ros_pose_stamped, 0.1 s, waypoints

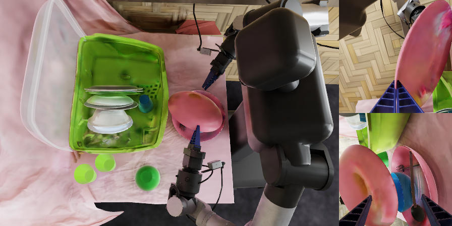R 150 -170 93, 66 67 -34, -24 -24 -94, 79. L 205 34 209, -28 -94 19, 21 -26 -94, 4. Camera 320 284 1261, -1 -28 -96, -100 5 0
right_pose: {position: {x: 0.1502, y: -0.1700, z: 0.0929}, orientation: {x: -0.756, y: 0.312, z: -0.218, w: 0.533}}
right_gripper: {position: 0.0789}
left_pose: {position: {x: 0.2048, y: 0.0338, z: 0.2089}, orientation: {x: -0.179, y: -0.610, z: 0.772, w: 0.004}}
left_gripper: {position: 0.0036}

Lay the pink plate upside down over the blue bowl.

right_pose: {position: {x: 0.1539, y: -0.1651, z: 0.0906}, orientation: {x: -0.756, y: 0.312, z: -0.225, w: 0.529}}
right_gripper: {position: 0.0799}
left_pose: {position: {x: 0.2044, y: 0.0273, z: 0.2040}, orientation: {x: -0.152, y: -0.610, z: 0.776, w: 0.041}}
left_gripper: {position: 0.0000}
